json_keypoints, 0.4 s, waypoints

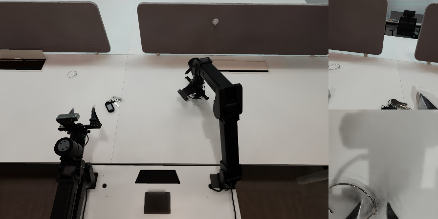R 438 -196 17, -1 0 -100, 83 55 -1, 23. L 242 311 196, 100 4 5, 4 -99 10, 86. Camera -135 -25 864, 50 0 -87, 0 -100 1
{"right": {"points": [439.6, -195.4, 137.3, 420.2, -207.6, 17.6, 455.9, -183.9, 17.0]}, "left": {"points": [122.7, 305.3, 190.7, 244.6, 257.7, 201.6, 240.4, 363.5, 190.9]}}

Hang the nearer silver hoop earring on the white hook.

{"right": {"points": [439.8, -194.5, 134.2, 429.9, -201.3, 14.4, 446.6, -190.2, 14.1]}, "left": {"points": [122.7, 305.3, 190.7, 244.6, 257.7, 201.7, 240.4, 363.5, 191.0]}}
